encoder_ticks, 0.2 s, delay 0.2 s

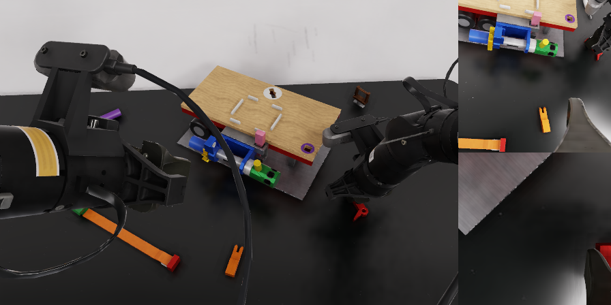R joints 19 107 -58 3 27 0, 360 -179 13, 25 8 -97, 30 -95 0, 11. L joints -45 63 -59 1 45 -18, 230 88 277, 52 -49 -70, -47 -85 25, 32. Camera 14 19 567, 62 2 -78, -1 -100 -3
2268,3268,1389,2081,2360,2052,11,1535,2762,1381,2054,2564,1838,32

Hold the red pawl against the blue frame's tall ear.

2197,3192,1402,2090,2437,2033,0,1535,2762,1381,2054,2564,1838,33
